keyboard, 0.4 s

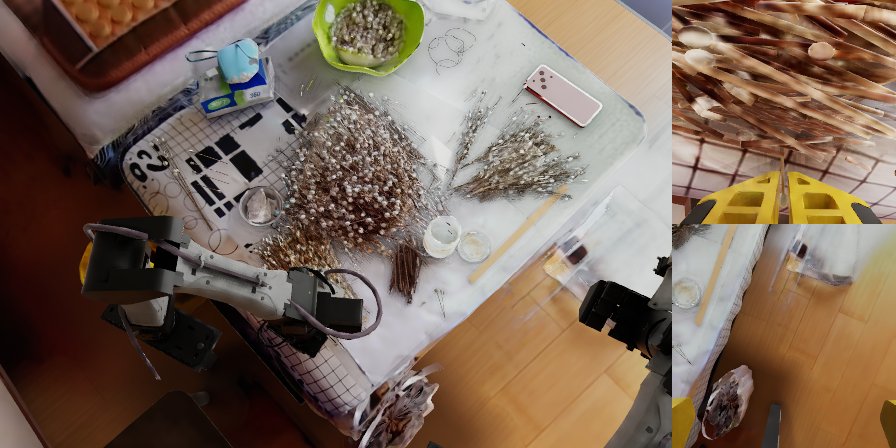R 397 779 172, 19 90 39, 89 1 -45, 94. L -63 1071 209, -3 100 -1, 83 2 -56, 2. Camera 1088, 0 93 37, 100 0 0

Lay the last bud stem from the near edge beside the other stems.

L> a9 r12 w1 j3 x2
